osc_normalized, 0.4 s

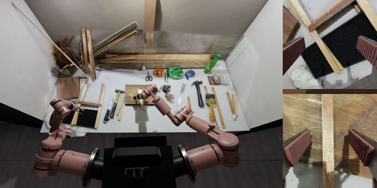R 497 -18 47, 39 8 -92, 21 -98 1, 61. L 386 456 145, 28 4 -96, -64 -73 -22, 81. Camera -25 -18 1175, 44 -1 -90, -4 -100 -1

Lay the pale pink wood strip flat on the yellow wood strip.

[-0.004, -0.008, 0.062, -0.007, 0.004, -0.006, -1.00, 0.000, 0.000, 0.000, 0.000, 0.000, 0.000, -1.00]
